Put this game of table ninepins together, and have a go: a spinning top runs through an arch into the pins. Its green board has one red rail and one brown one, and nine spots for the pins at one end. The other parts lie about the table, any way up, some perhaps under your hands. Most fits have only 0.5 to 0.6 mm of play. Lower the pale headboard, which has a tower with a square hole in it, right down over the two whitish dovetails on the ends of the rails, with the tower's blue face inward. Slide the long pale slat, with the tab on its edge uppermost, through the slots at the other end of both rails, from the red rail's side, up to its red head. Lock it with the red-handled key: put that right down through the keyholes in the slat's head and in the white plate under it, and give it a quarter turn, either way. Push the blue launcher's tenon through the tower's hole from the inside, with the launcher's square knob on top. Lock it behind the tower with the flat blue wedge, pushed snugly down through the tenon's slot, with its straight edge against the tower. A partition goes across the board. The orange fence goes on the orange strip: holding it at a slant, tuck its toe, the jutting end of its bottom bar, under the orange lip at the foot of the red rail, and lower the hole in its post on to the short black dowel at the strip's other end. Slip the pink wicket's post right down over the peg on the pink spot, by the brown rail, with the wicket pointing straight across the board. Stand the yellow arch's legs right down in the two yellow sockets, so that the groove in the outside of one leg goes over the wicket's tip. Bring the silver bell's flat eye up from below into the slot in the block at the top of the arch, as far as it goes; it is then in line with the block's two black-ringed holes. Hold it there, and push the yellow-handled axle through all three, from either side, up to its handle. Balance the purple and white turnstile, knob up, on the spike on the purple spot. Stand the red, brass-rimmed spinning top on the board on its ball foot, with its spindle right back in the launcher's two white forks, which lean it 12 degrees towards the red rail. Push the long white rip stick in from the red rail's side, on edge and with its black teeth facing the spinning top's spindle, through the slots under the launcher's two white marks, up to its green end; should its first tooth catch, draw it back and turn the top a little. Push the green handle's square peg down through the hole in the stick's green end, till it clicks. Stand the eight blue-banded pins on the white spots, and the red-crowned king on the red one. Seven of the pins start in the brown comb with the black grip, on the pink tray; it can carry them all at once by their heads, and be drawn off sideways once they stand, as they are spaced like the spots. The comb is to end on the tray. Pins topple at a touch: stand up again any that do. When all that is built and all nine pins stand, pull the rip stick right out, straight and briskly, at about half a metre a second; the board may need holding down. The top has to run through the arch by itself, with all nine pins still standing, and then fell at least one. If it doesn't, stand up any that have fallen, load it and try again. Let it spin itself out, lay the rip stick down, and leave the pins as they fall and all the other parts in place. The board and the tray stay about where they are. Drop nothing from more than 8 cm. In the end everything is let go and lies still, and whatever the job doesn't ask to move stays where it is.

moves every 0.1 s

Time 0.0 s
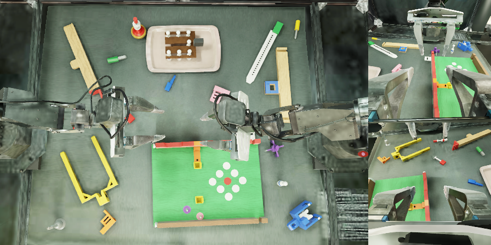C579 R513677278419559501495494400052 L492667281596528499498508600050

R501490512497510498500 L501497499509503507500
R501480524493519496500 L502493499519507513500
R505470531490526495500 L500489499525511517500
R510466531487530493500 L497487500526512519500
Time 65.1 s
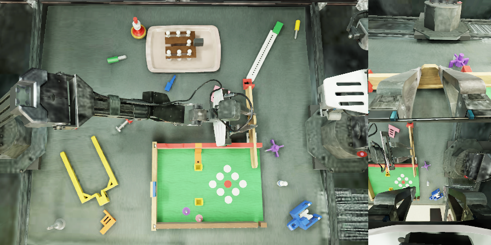C579 R572632279501600500400501498050 L554702291596529498501503600025

L500500507
L500500507
L500500507
L500500507
L500500507
L500500507
L500500507
L500500507
L500500506
L500499503
L500499500501501500490
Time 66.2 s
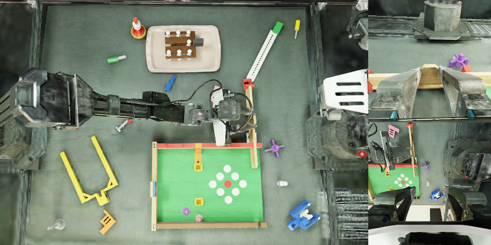C579 R572632279501600500400501498050 L554702291596529498501503600025

L500498497
L500498495
L500497494501502500490
L500497493502503500490
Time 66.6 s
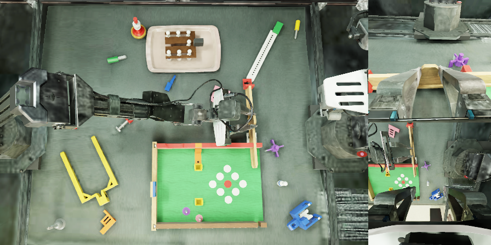C579 R572632279501600500400501498050 L554702291596529498501503600025

L499498491502503501490
L498499489502503501490
L498500487502502501490
L499500484
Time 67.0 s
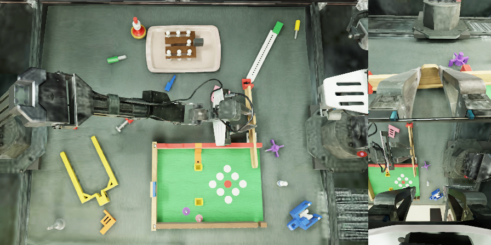C579 R572632279501600500400501498050 L553702291595530498502502600025

L499500482
L499500480
L499500477500503500490
L500500500500500500490
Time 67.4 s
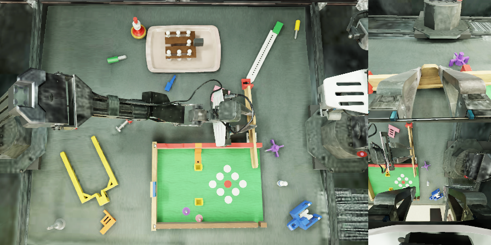C579 R572632279501600500400501498050 L553702291595530499501501600025

hold
hold
L500500497
L499501495501502500490
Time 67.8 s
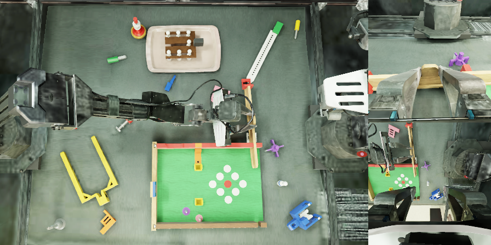C579 R572632279501600500400501498050 L553702291595530499501502600025

L497502493501503499490
L497502491
L498502488
L498502485
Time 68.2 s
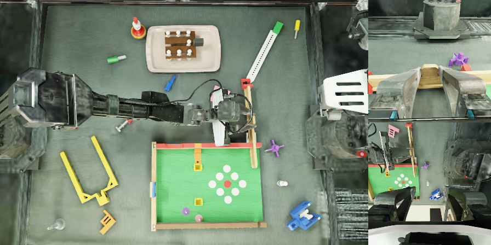C579 R572632279501600500400501498050 L553702291596529498502501600025

L498503483
L499502481500503501490
L499501479501504501490
L498501476501504501490
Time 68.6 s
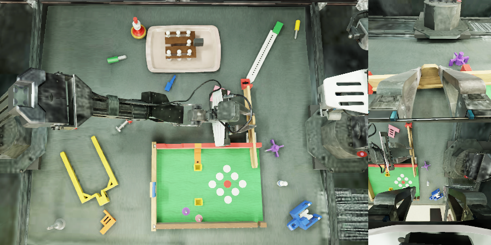C579 R572632279501600500400501498050 L553702291596529499501501600025

L500500500500500500490
L500500500
L500501497
L500501498
L500501500
L500500502
L500501504
L500501505
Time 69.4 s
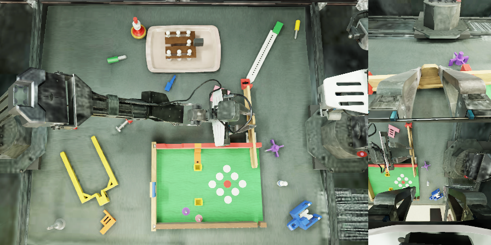C579 R572632279501600500400501498050 L553702291596530498502501600025

L500501504
L500500504
L500501503
L500501503
L500501503
L500501503
L500501503
L500501503
L500501503
L500500503
L500501503
L500500502
L500500502
L500500502
L500500502
L500500502
L500500502
L500500502
L500500502
L500500502
L500500502
L500500502
L500500502
L500501502
hold
L501498500
L503495499501502499490
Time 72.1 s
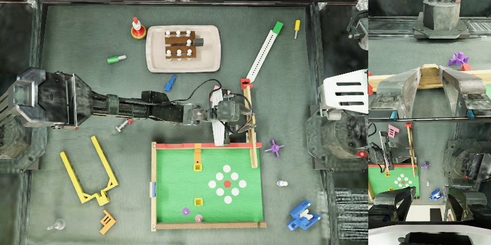C579 R572632279501600500400501498050 L553702291596529498502501600025

L503493499
L503493498501503499490
L503492496501504499490
L502494494500503500490
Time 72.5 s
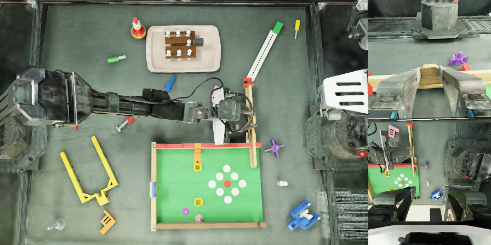C579 R572632279501600500400501498050 L553702291595530495505499600025

L501496491
L500497488
L499498487500502500490
L498500483
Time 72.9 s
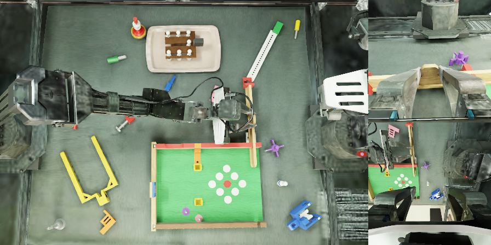C579 R572632279501600500400501498050 L553702291595530496505500600025

L498500481500503501490
L497501480500503501490
L497500478500503500490
L497500476500503500490
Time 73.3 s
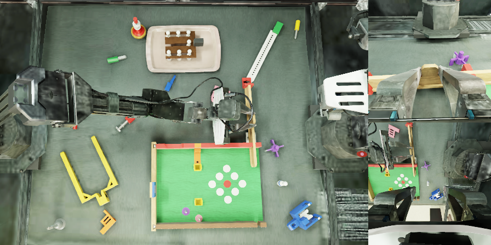C579 R572632279501600500400501498050 L553702291595530496504500600025

L498500474500504501490
L498501471500504501490
L498500469500504501490
L500500500500500500490
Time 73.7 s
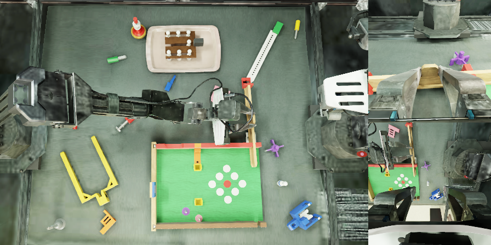C579 R572632279501600500400501498050 L553702291595530497503500600025

hold
L500501497
L500501496
L500501497
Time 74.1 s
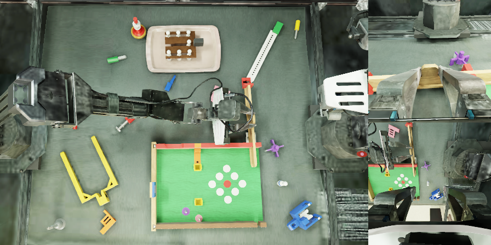C579 R572632279501600500400501498050 L553702291595530497503500600025

L497502497500502501490
L496501495500504501490
L496501493500503500490
L500500500500500500490
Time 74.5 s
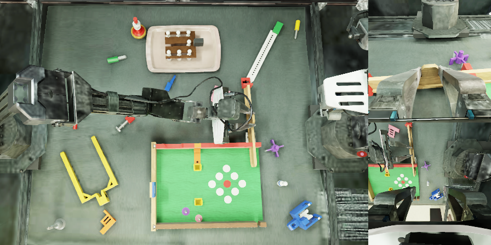C579 R572632279501600500400501498050 L553702291595530495505500600025

L500500500
hold
hold
L500500502
L500500504
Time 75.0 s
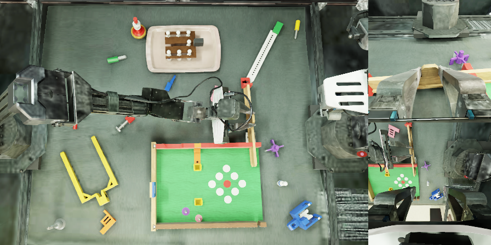C579 R572632279501600500400501498050 L553702291595530495505500600025

L500500506
L499501507
L500501506
L500501506
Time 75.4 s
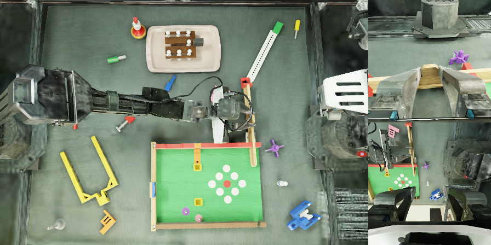C579 R572632279501600500400501498050 L553702291595530495506500600025

L500501506
L499500506
L499500507
L500501506
L500500502
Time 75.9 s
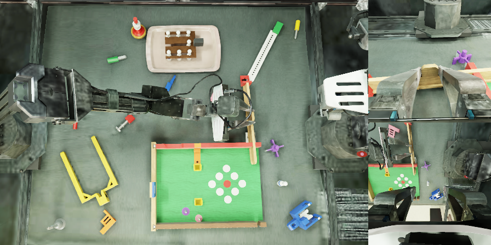C579 R572632279501600500400501498050 L553702293595530496505500600025

hold
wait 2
L500503498501502501490
L500506498502503501490
L500508497503504501490
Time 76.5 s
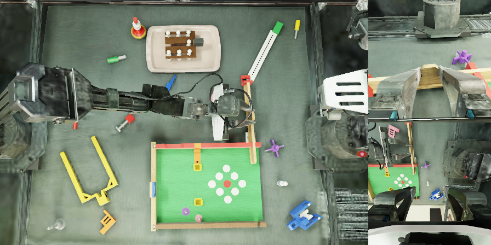C579 R572632279501600500400501498050 L553702293595530494506499600025

L500510497503503502490
L499508494502502502490
L500500500500500500490
L500500500
L499502499
L499502499
L498502496500501501490
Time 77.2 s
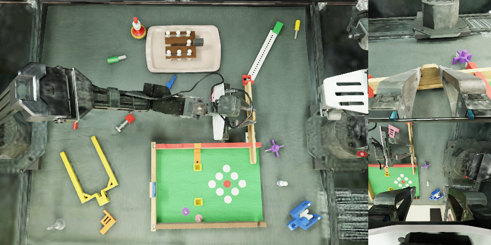C579 R572632279501600500400501498050 L553702293595530493508498600025

L497503494501502502490
L496503491501502502490
L496503490501502502490
L496503487
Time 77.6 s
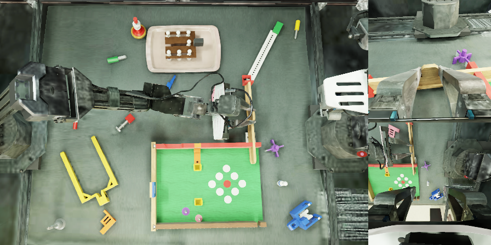C579 R572632279501600500400501498050 L553702293595531493508498600025

L496503484
L496503483
L497502481
L496503478501503501490
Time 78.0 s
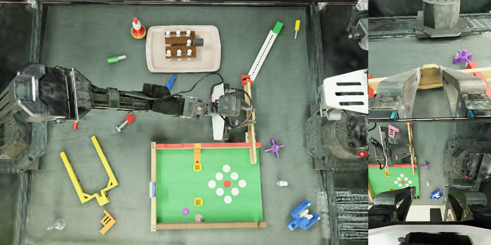C579 R572632279501600500400501498050 L553702293595531494507498600025

L497502477501503501490
L497503475501503501490
L497503472500504501490
L497504472500504502490
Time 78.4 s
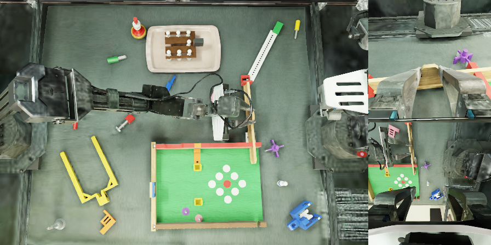C579 R572632279501600500400501498050 L553702293595531495506498600025

L497503468500504501490
L497503466500504501490
L497503464500505501490
L500500500500500500490
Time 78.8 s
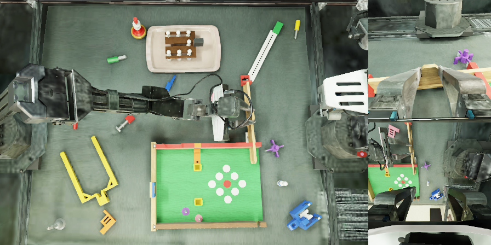C579 R572632279501600500400501498050 L553702294595531497504498600025

L500500500
L500500495
L500500495
L500500497
L500500500
L500500500
L499501502
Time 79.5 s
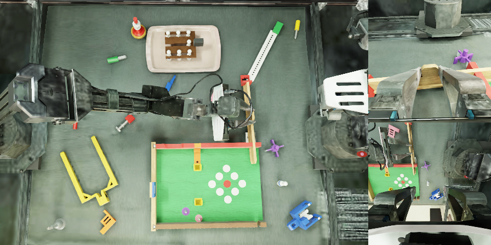C579 R572632279501600500400501498050 L553702294595531496505498600025

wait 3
L499501502
hold
L500500502
L499501502
L499501502
L500501499
L501500496500501500490
L501500493
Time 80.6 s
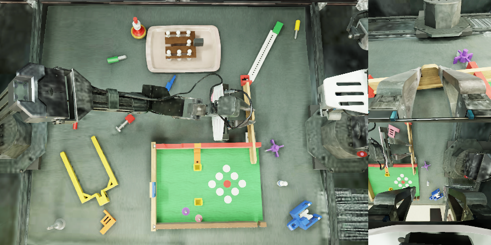C579 R572632279501600500400501498050 L553702294595531496505498600024

L501500492501502500490
L502499491
L502498489502503500490
L502498488502504501490
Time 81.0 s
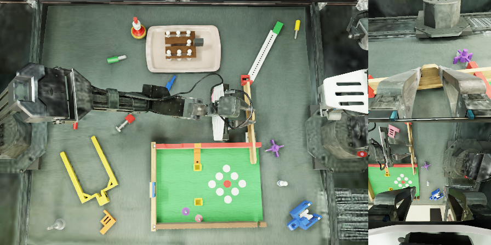C579 R572632279501600500400501498050 L553702293595531495506497600024

L502498487502504500490
L502496485502504500490
L503494483502504499490
L502494483501504499490
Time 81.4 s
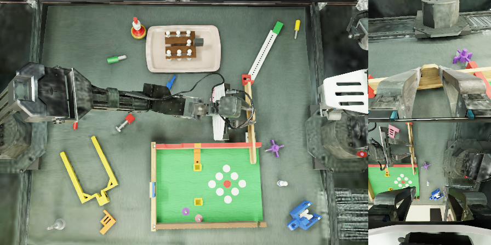C579 R572632279501600500400501498050 L553702293595532494508496600024

L500500500500500500490
hold
L500499498
L500499497
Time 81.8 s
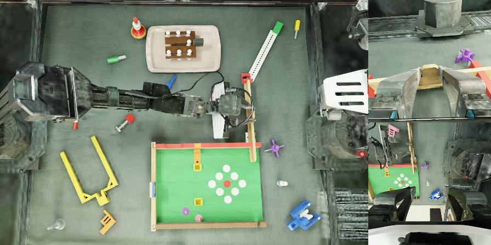C579 R572632279501600500400501498050 L553702295595532495507496600024

L500499494
L498500493501502500490
L495501493501503501490
L494501493501503501490
L500500500500500500490
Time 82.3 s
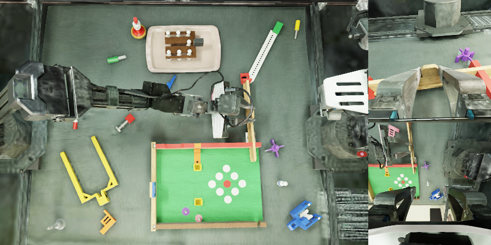C579 R572632279501600500400501498050 L553702295595532494508496600024

L500500500
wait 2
L500500502
L500500504
L500500505
L500500507
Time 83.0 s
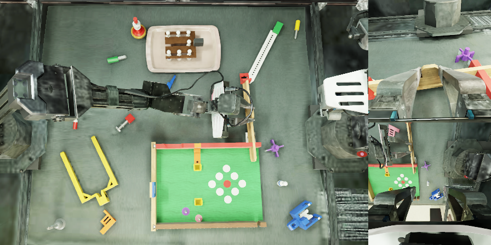C579 R572632279501600500400501498050 L553702295595532494508496600024

L500501506
L500500506
L500499506
L500500505
L500500506
L500500506
L500499505
L500500505
L500500504501500500490
L500501503501501500490
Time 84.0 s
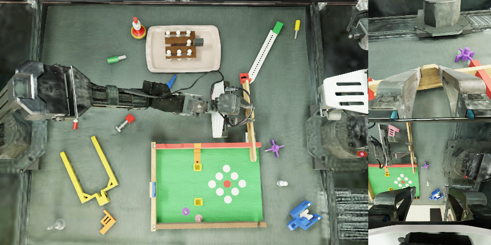C579 R572632279501600500400501498050 L553702295594532493508496600024

L501497502501502500490
L501494501502502499490
L501494500
L501493499502502499490
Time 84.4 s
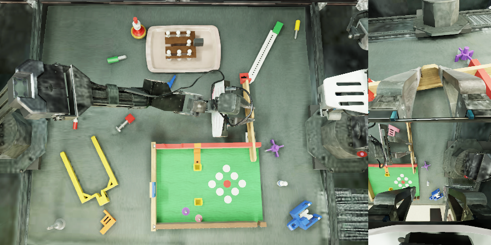C579 R572632279501600500400501498050 L553702295594532492510495599024

L501493499502503500490
L500495496
L499496494
L499497492
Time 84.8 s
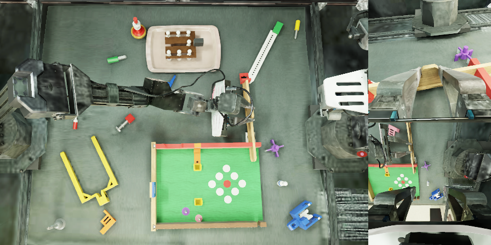C579 R572632279501600500400501498050 L553702295594533491511495599024

L498498489501502500490
L497500487
L496501486501502501490
L497500482
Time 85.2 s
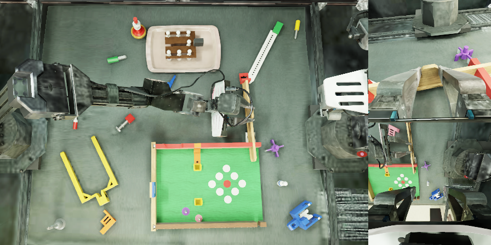C579 R572632279501600500400501498050 L553702295594533492511494599024

L497500480
L497500478501503501490
L497501476500503501490
L497500473500504501490
